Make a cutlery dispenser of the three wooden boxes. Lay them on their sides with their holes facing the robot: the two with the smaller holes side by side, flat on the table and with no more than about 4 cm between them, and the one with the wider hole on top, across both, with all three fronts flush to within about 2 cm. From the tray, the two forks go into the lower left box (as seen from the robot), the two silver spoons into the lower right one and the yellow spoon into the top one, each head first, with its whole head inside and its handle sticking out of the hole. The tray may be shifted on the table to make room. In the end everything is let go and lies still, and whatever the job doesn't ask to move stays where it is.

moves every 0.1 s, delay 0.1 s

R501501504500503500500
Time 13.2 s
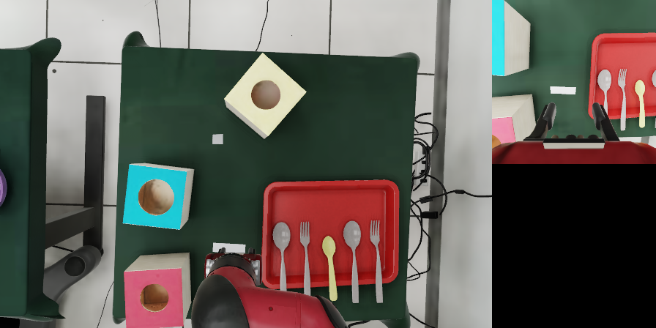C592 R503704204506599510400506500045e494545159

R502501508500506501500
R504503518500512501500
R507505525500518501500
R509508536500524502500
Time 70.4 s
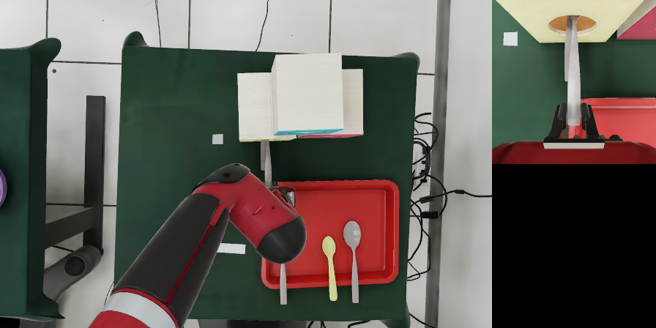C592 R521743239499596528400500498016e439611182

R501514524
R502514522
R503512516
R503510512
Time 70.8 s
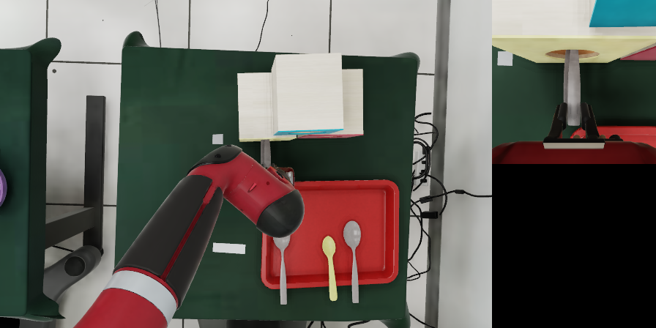C592 R521748246499596528400500497016e439618183

R502506506
R502502502
hold
hold
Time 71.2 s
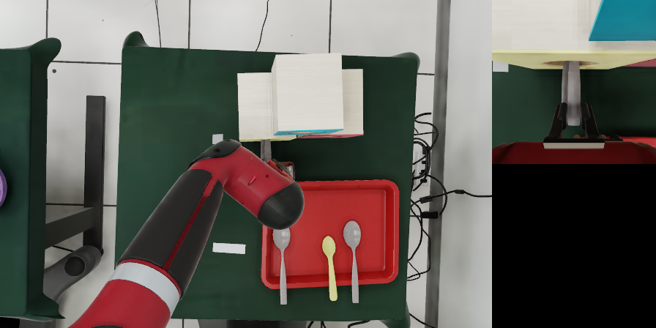C592 R521750249499596528400500497016e440620184

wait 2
R500501500500500500518
R500501500500500500518
R500501500500500500515
hold
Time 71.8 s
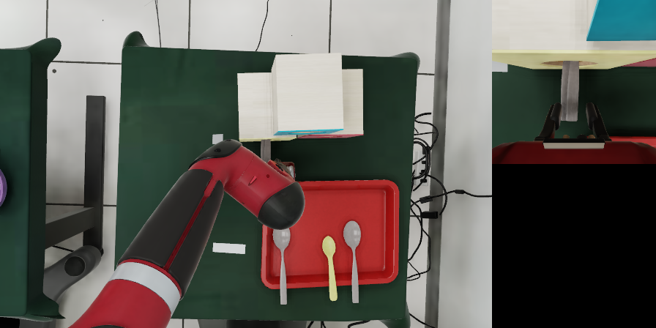C592 R522750249499596528400500497031e440620184

hold
hold
R500497496
R500493492
R501489483
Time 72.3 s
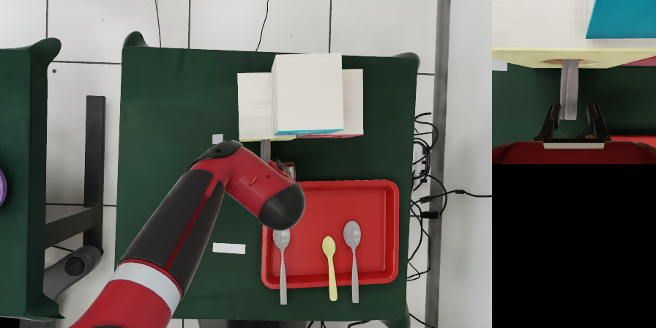C592 R522749248499596528400500497032e440619184

R500487476
R502491460
R503495448
R506499437
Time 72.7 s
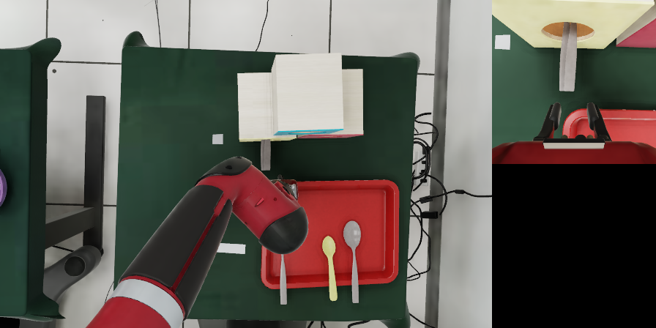C592 R523746236500596528400501495032e442611184

R509499433499503502500
R510499431499504502500
R511498431500504501500
R511498431500504502500
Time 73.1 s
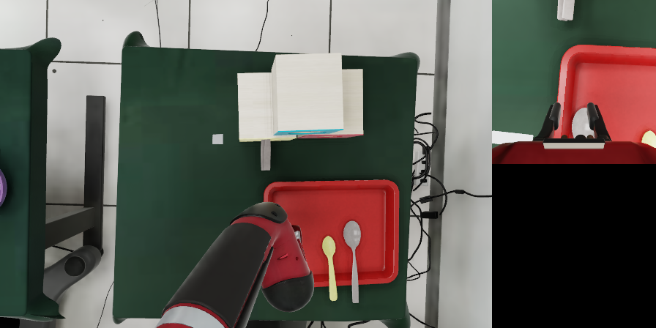C592 R525747210500596528400502492032e456597188

R513498431500506503500e577488528
R518500431499509502500e549519528
R521503427498508500500
R516504434497505499500
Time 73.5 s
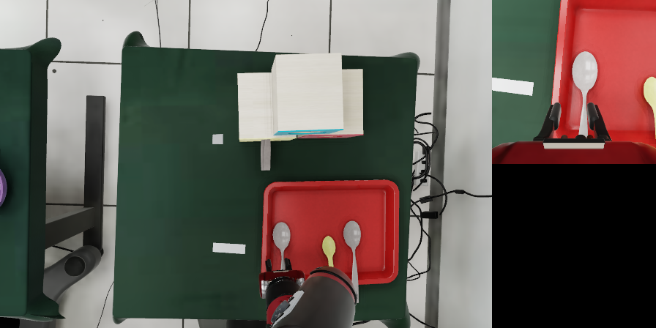C592 R527746186497595530400499494032e480594197

R514504442497503498500
R509503461e516529513
R507503471498502500500e516519509
R504501488
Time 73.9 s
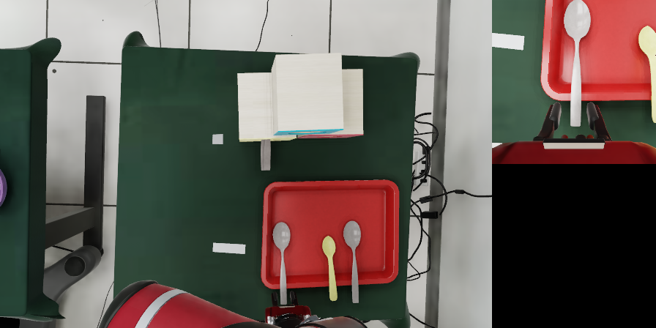C592 R531748167499596529400500497032e485608203

R502500494
hold
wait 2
R500503497
R500507495
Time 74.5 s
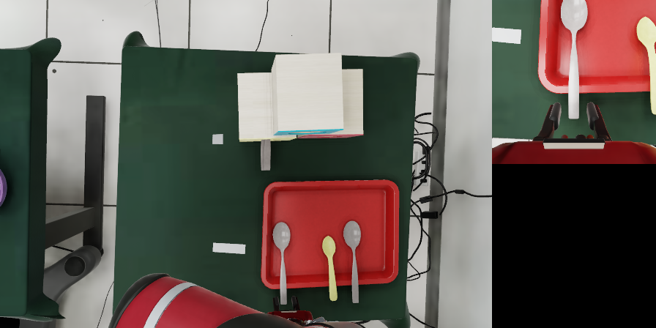C592 R532748166499596528400500497032e487611205

R500514496
R501519498
R500518502
R499514502
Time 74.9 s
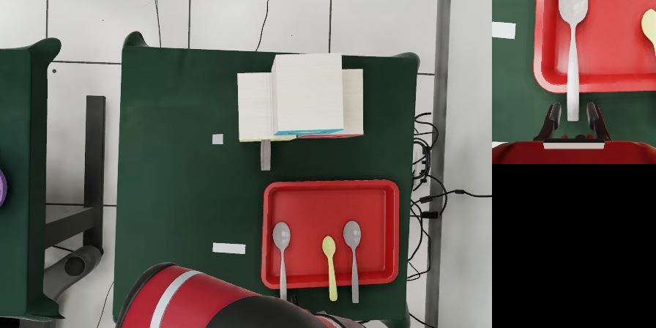C592 R532753165499596528400500497032e488616206

R499507502500500500467
R499503501500500500467
R499501501500500500481
R499501501500500500485
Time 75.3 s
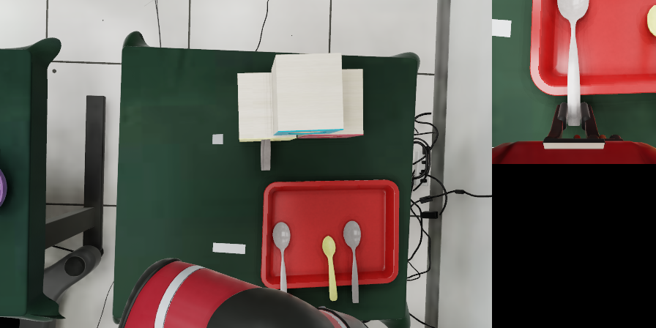C592 R532755165499596528400500498015e489619206

R499501501500500500485
R500501501500500500485
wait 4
R499495501
R499490501
R501482503
R503477505
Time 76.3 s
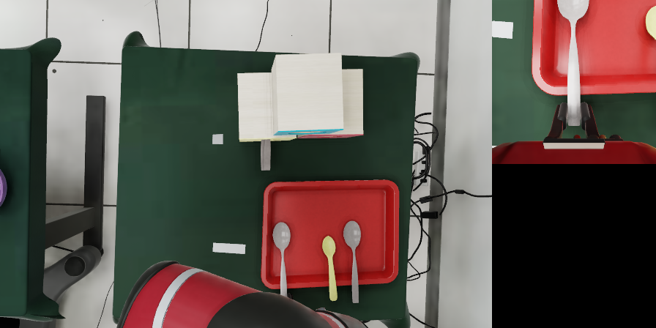C592 R532753165499596527400500498015e488616206

R509477517
R513481526
R520483544
R525483554e516443481
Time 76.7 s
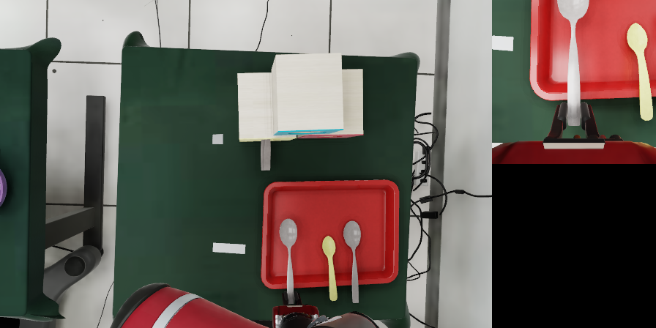C592 R537746171500597525400500499015e488600202

R529484566503498500490e511447480
R530486570504498500490
R528490571504496500490
R526493565502496500490
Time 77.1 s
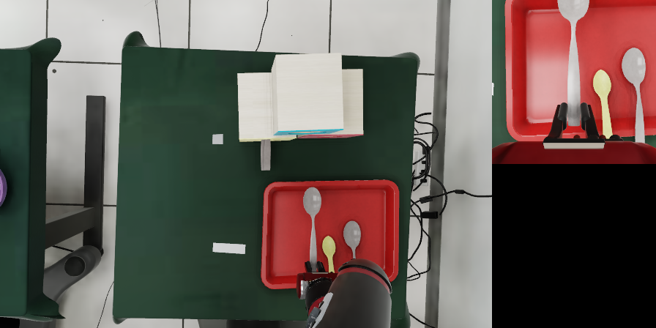C592 R549741192500596527400499501015e489588197

R522495553500496499490
R520496542500496498490
R512498528500497499490
R508499518
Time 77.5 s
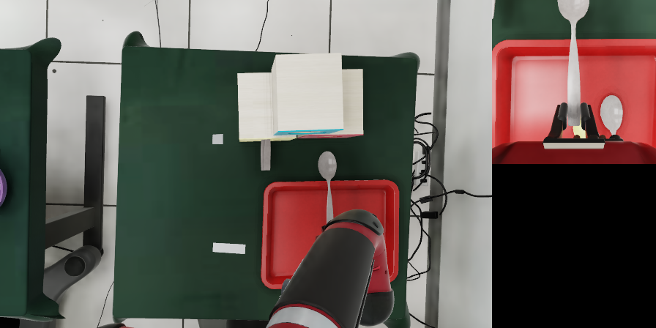C592 R558739211499596528400500498015e480594197

R503499508
R501499503
hold
hold
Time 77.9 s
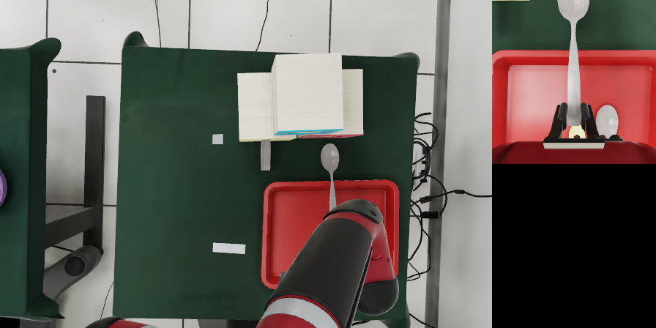C592 R559739215499596528400500497015e479597198

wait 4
R500500505
R499501511
R498503525
R498505534
R498507540
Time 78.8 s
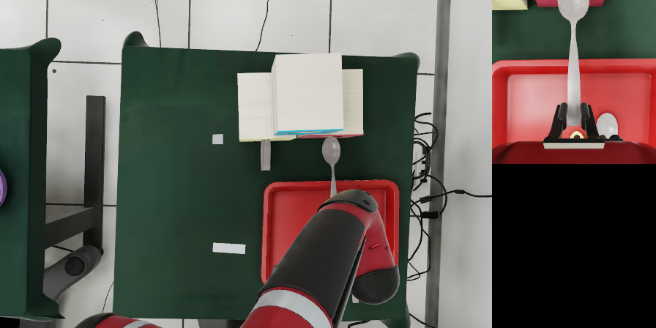C592 R559740221499596527400499499015e476600198

R497508540
R497509539
R497510537
R497514532
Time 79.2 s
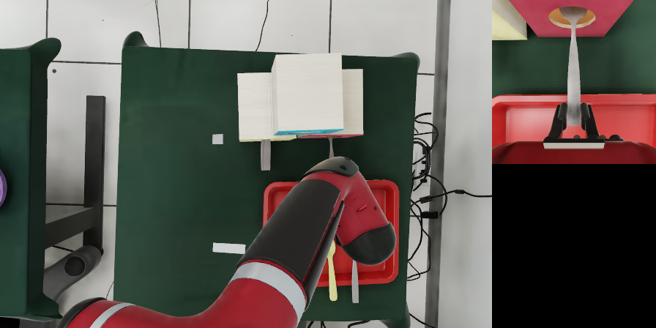C592 R559742237499596527400499498015e471609199

R497517527
R496518522
R497518519
R497515515
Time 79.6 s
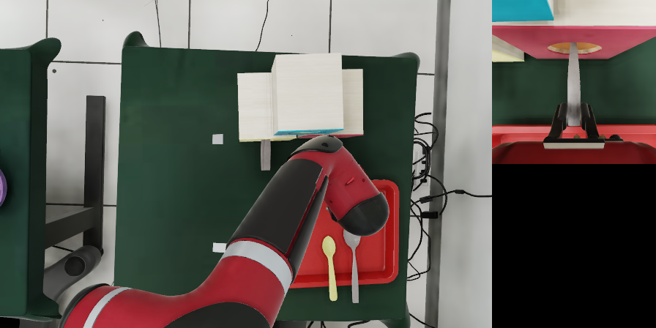C592 R558748247499596528400500498015e469618200

R498513511
R498507505
R499503502
hold
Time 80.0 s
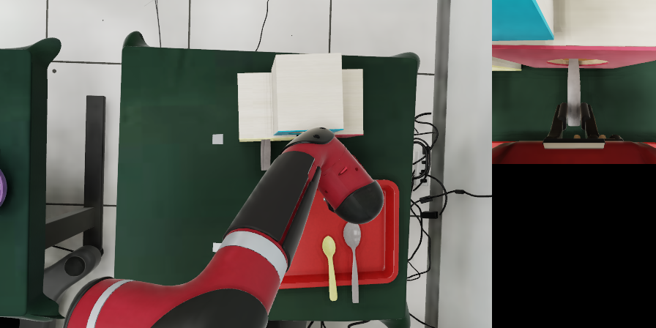C592 R557752251499596527400500497015e469622201

hold
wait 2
R500502500500501500518
R500503500500501500518
R500502500500500500515
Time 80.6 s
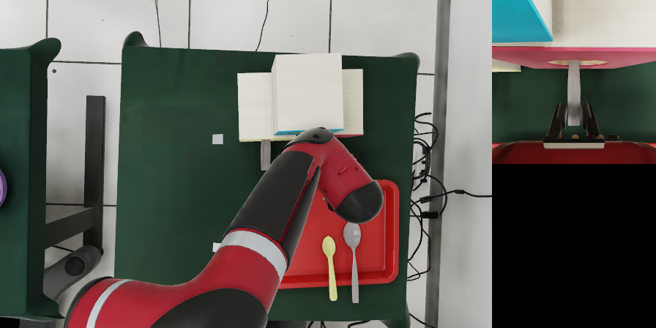C592 R557753251499596527400500498030e469623201

hold
hold
hold
R500496495
R500492491
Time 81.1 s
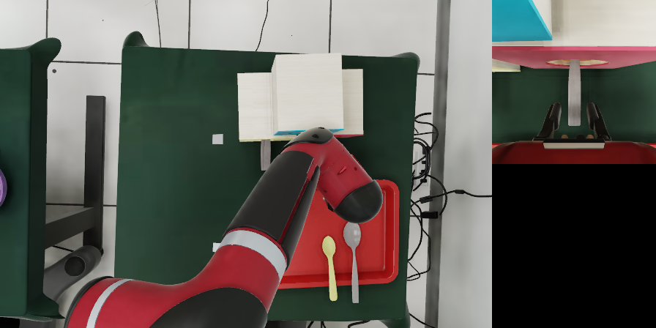C592 R557753251499596527400500498032e469622201

R502488483
R503487478
R508490465
R513493454
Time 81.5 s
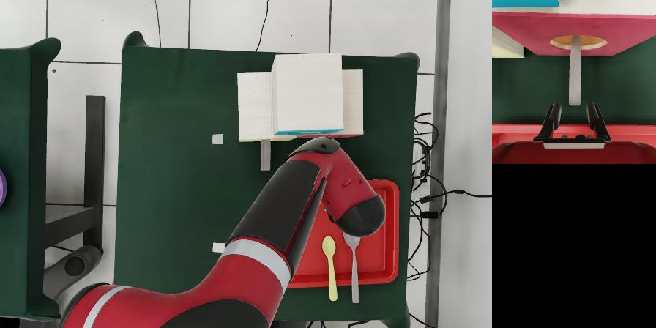C592 R557749244499596527400500496032e470617200

R519496440
R522497433500503501500
R524498428500504501500
R525498427500504501500
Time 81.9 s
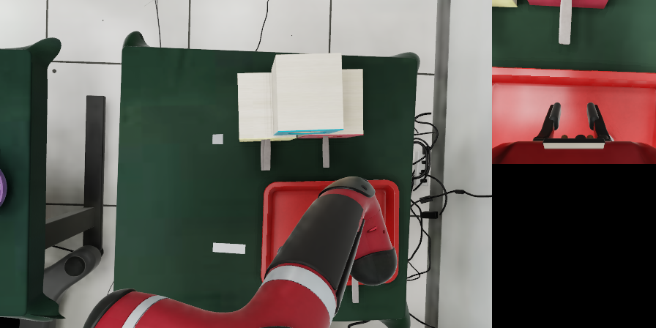C592 R563748221499596528400501494032e483605202

R524497427500505501500
R524497427500505501500e580475500
R523497427500505502500e586480497
R522497426499506502500
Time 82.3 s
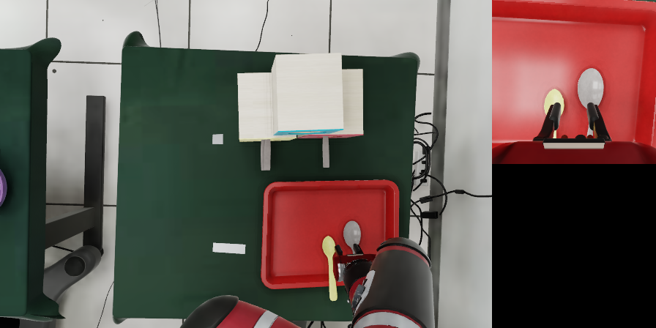C592 R570748194499596528400502492032e509595202

R519498434500506501500
R515500443500505501500e576496488
R511500460500506502500
R507500474500505501500
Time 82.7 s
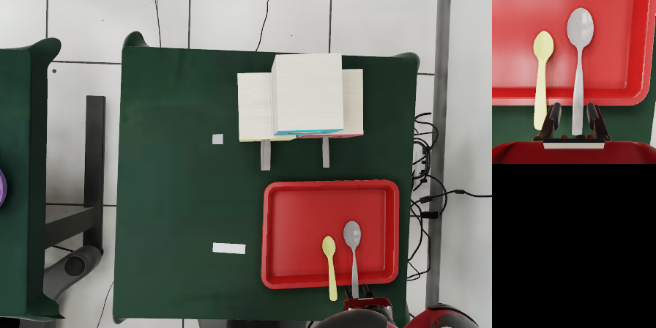C592 R575747171500596528400501495032e537592200

R503501487
R501500492
R500500497
hold
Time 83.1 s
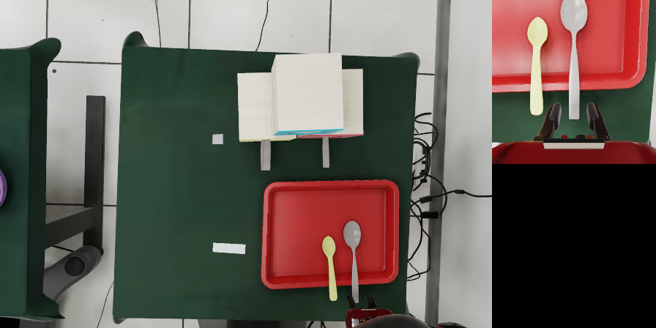C592 R576748167500596528400501498032e545592198

hold
hold
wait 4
R500504498
R500507496
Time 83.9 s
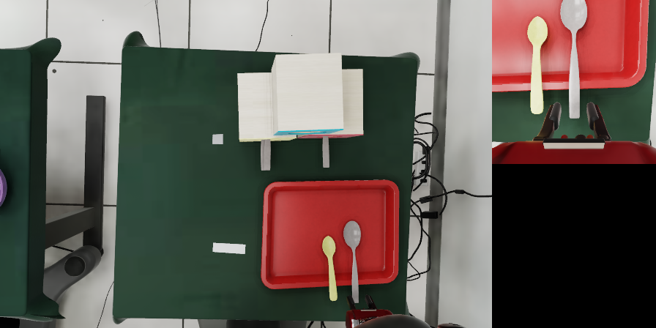C592 R576748166500596528400501498032e545593198

R500514497
R500519500
R500518503
R501514503
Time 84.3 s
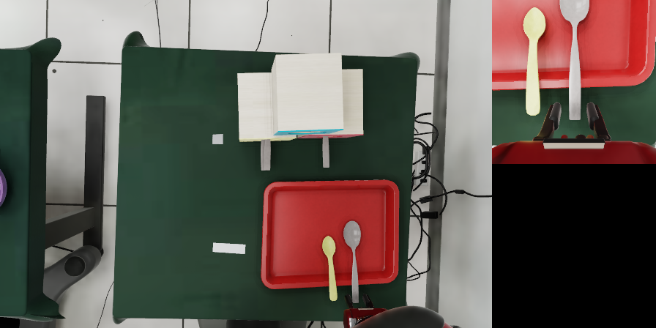C592 R576753166500596528400501498032e550597199

R501507503500500500468
R500503502500500500468
R500501502500500500481
R500501502500500500485
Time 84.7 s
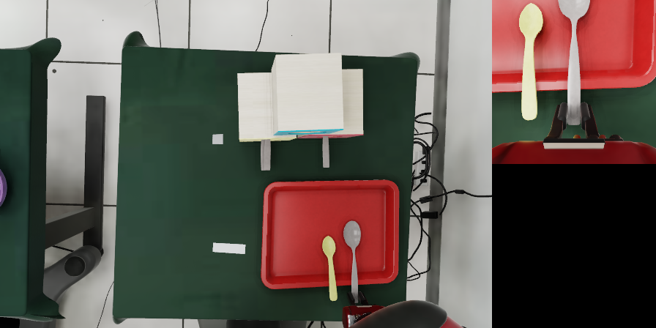C592 R576755166500596528400500498015e552600199

R501501502500500500485
R501501502500499500485
hold
hold
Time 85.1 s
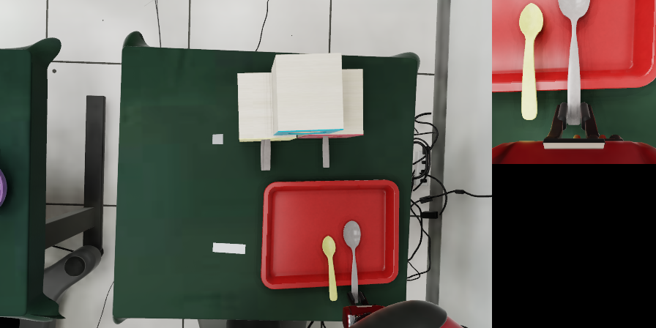C592 R576755166499596528400500498015e552600199

hold
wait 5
R500495502
R500490502
R499482504
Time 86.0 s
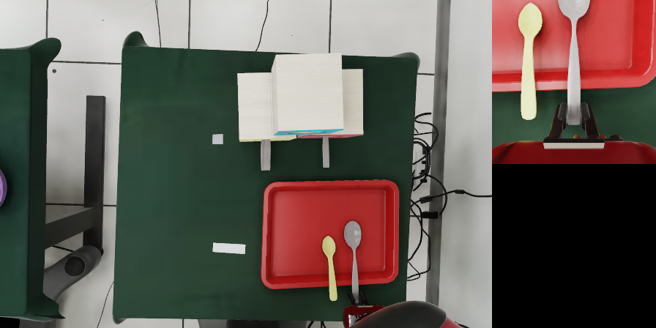C592 R576754166499596528400500498015e549597199

R498477505
R494479515
R490484524
R484485538
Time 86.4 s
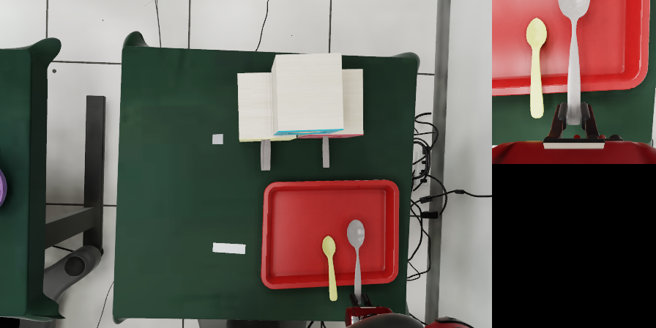C592 R576748169500596527400500500015e540592199

R481483549
R476481560501495499490
R473480564501495499490
R471484566501494499490
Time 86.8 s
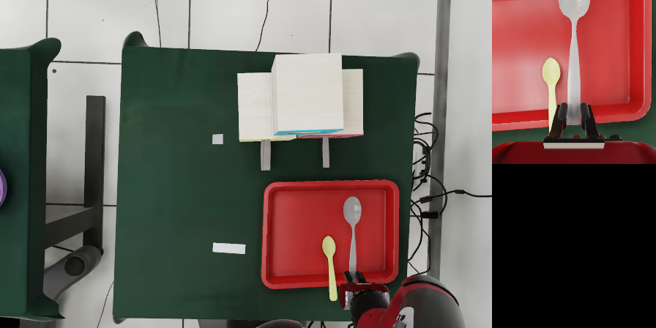C592 R570742186500596527400499503015e514588199

R471489564501494499490
R474497553500494499490
R479502544500495499490
R487503529500497499490
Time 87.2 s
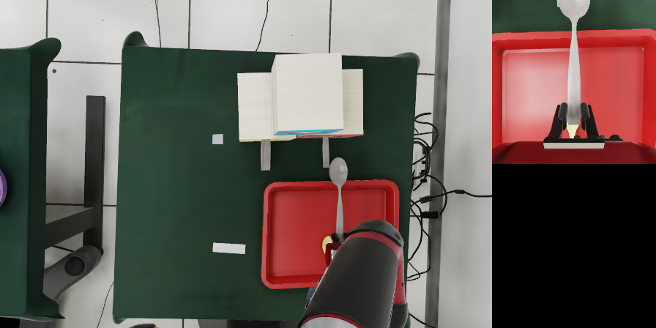C592 R562738208499596528400499500015e487592198

R492502519
R497500507
R498499503
hold
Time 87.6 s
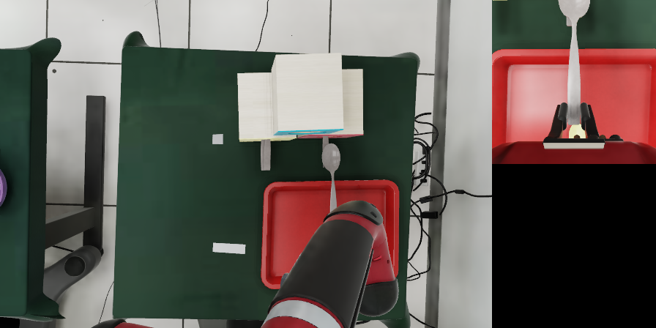C592 R559739214499596528400500498015e480595198

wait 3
R500500506
R500501511
R499504523
R498505532
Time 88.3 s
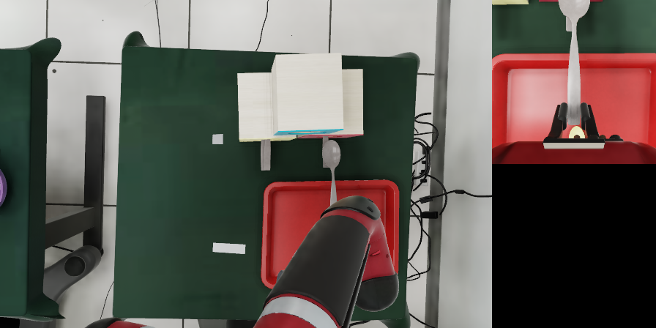C592 R559739218499596528400500499015e478597198

R497506538
R497507539
R498508538500497499490
R498508537
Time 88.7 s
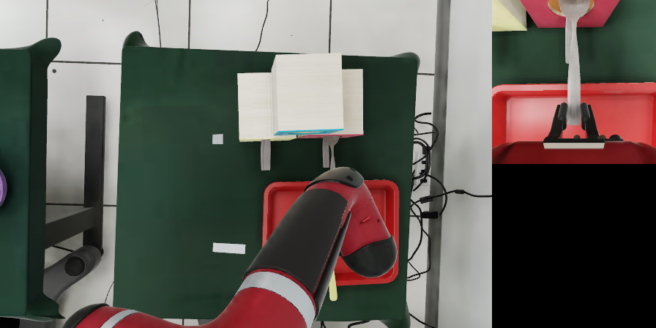C592 R559742232499596528400499498015e473605199

R499510532
R500512529
R501514524
R502514521
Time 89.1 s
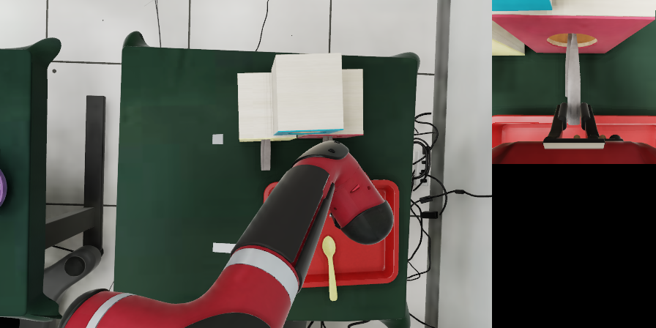C592 R559745244499596528400500497015e470614200

R501512516
R502509512
R502505506
R502502502
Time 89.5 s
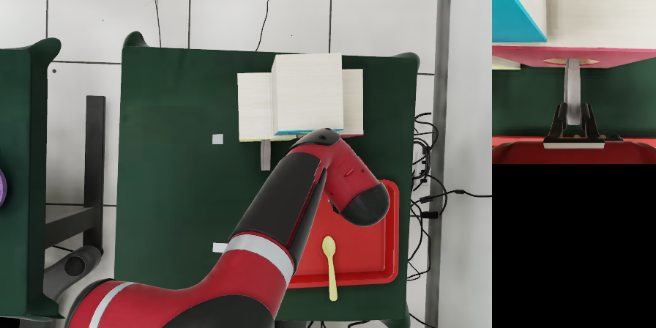C592 R559749250499596528400500496015e470620201

R503500500
R503500500
R502500499
hold
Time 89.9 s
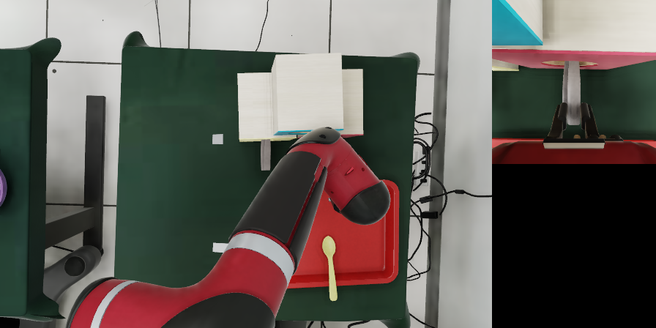C592 R559750251499596528400500496015e471620201

hold
hold
R500501500500500500518
R500501500500500500518
R500501500500500500515
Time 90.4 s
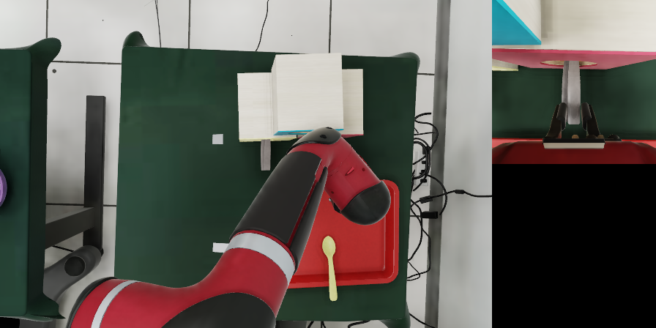C592 R559750251499596528400500496024e471620201

hold
hold
hold
R500497496
R500493492
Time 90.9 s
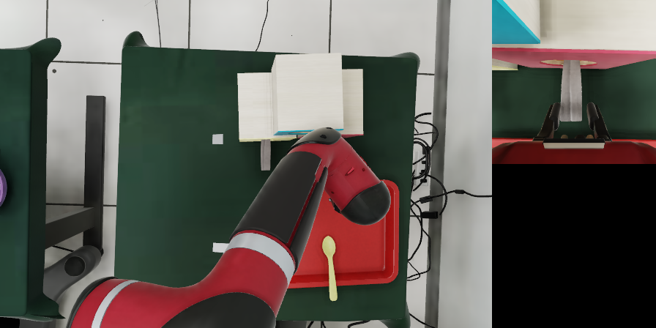C592 R559750250499596527400500496032e471620201

R500488483
R500486476
R501490461
R502495449
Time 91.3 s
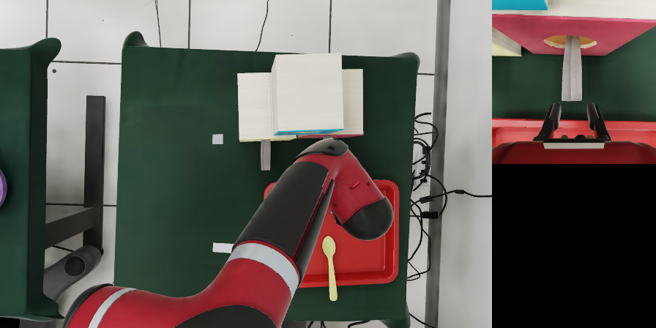C592 R559746243499596528400501495032e472614201

R503498437
R503498433
R504499431
R504499431500502502500
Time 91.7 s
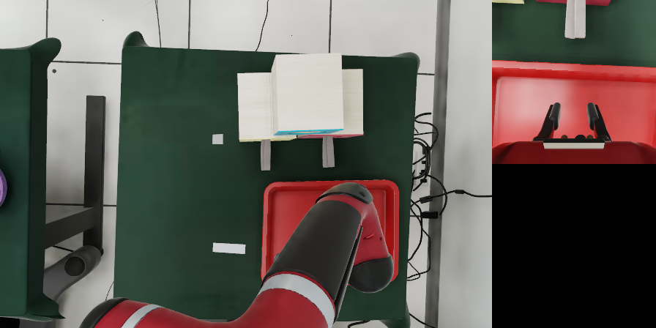C592 R560746219500596528400502493032e481602200

R505499431500502502500
R507498430500504502500e574473500
R507499431500505502500e582480499
R508500431499505501500
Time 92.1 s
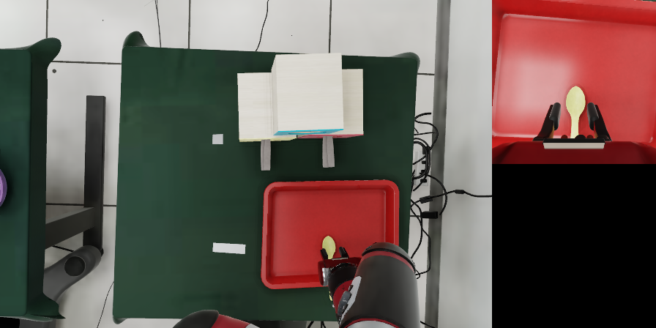C592 R560747192498596528401501490032e505592201

R508501440499505501500
R508502449500505502500e564509499
R506502463500504501500e544511500
R506502472499504501500
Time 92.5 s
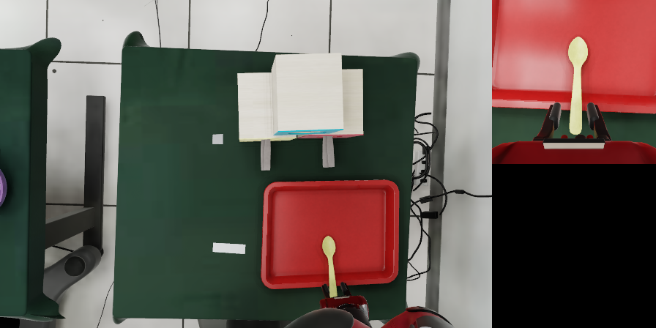C592 R562747172498596528400501491032e530591200

R502501487
R501500495
hold
hold
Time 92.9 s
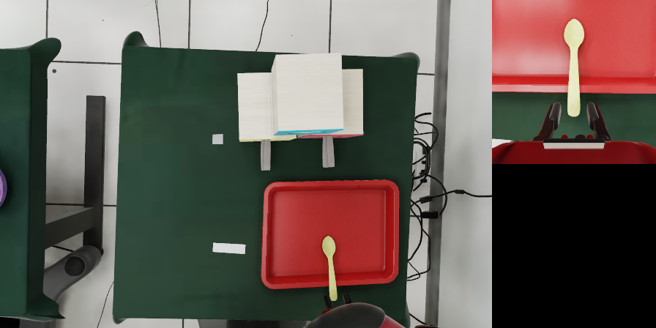C592 R563748167498596528400500494032e536594201

hold
R500503498
R500507496
R501514497
R502519499
R501518502
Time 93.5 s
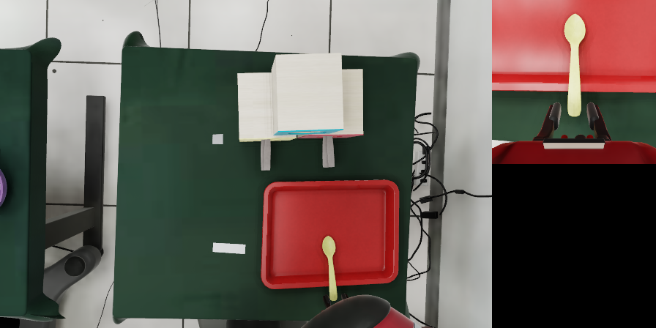C592 R563752167498596528400500493032e539598202

R499514502
R499507503500499500467
R500503502500499500467
R500501501500500500481
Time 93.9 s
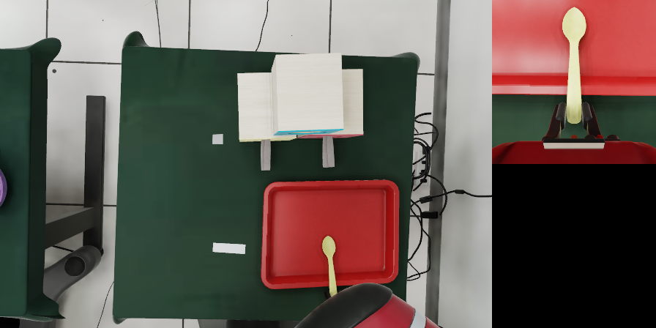C592 R563755167498596528400500493018e541602203

R500501501500500500482
R500501501500500500482
R500501501500500500482
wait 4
R500495501
R500489501
R498480504
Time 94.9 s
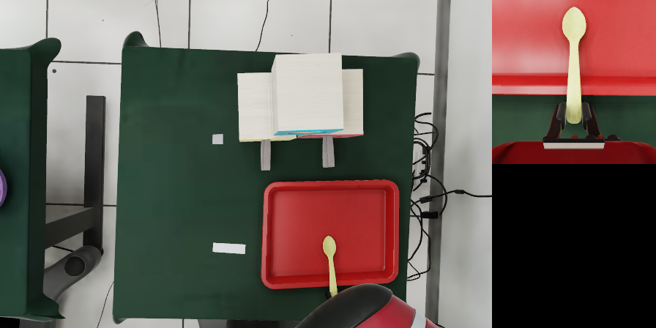C592 R563754167498596527400500494018e540600202

R497475506
R492472518
R488471528
R481466545
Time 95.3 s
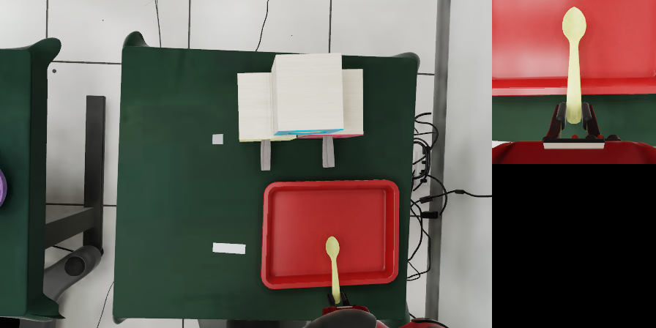C592 R562746170499597526400499496018e529590199

R476462554502497499490
R472459564502495499490
R469459563502495499490
R469459561501493498490e390498468
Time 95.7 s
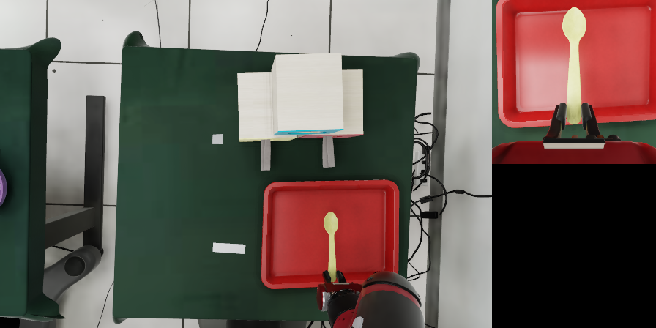C592 R556732188498596527400498501018e496578192

R470459558501495498490
R472460556501495498490
R473461554500496498490
R478467547500496498490
